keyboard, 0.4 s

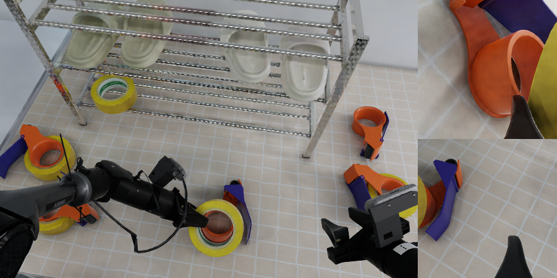R 242 577 198, -27 67 69, 93 0 37, 51. L -25 691 246, 79 60 -12, 39 -64 -66, 42. Camera 768, 0 84 55, 100 0 0

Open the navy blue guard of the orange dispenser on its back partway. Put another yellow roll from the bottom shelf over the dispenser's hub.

R> x1 L> d4 w10 k1 x42
